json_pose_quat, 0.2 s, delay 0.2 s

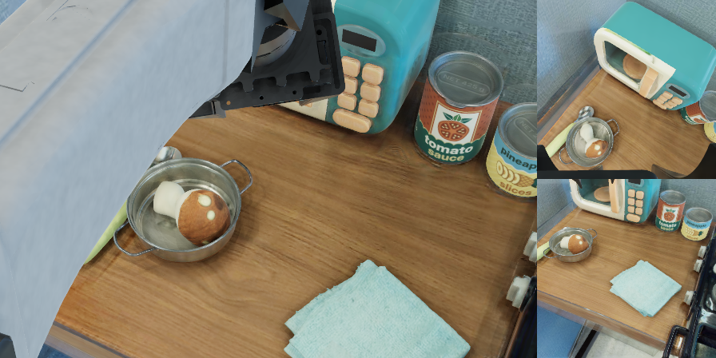R 346 68 186, 55 29 -78, 56 -83 9, 53. Camera 2 -112 624, 53 27 -81, 45 -89 0
{"arm": {"position": [0.346, 0.068, 0.186], "rotation": [0.054, -0.899, -0.290, -0.324], "gripper": 0.053}}

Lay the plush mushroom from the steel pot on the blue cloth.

{"arm": {"position": [0.333, 0.098, 0.123], "rotation": [0.089, -0.857, -0.457, -0.224], "gripper": 0.044}}
